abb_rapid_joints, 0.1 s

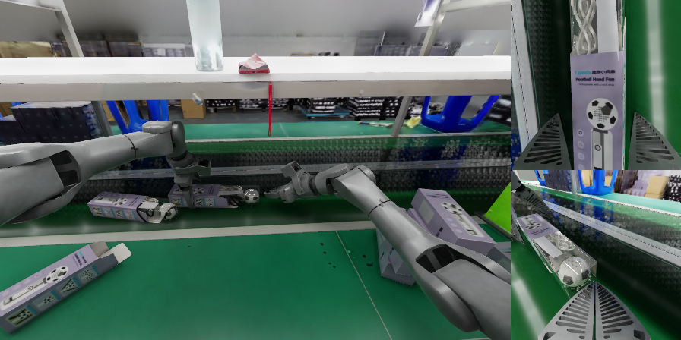R joints -40 -22 -26 -83 10 -44 37, 562 -22 44, 55 60 -59, 74 -67 0, 0. L joints -3 42 81 -70 8 26 -62, 572 280 43, 35 0 -94, -94 2 -35, 119. Base. Camera -118 31 577, 85 0 -52, -1 -100 0
T_ROB_R: MoveAbsJ [-39.6,-21.7,-25.5,-83.5,10.0,-43.9,37.0], vmax, fine, tool0;
T_ROB_R: g_MoveTo 0.0;
T_ROB_L: MoveAbsJ [-2.6,42.0,80.5,-69.6,8.3,25.9,-62.1], vmax, fine, tool0;
T_ROB_L: g_MoveTo 119.2;
Set_base [0.0,0.0,0.0];

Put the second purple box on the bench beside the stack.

T_ROB_R: MoveAbsJ [-39.7,-21.6,-25.6,-83.1,9.9,-43.5,36.9], vmax, fine, tool0;
T_ROB_L: MoveAbsJ [-2.6,40.8,80.6,-67.1,8.1,25.0,-62.1], vmax, fine, tool0;
Set_base [-0.1,0.0,0.0];
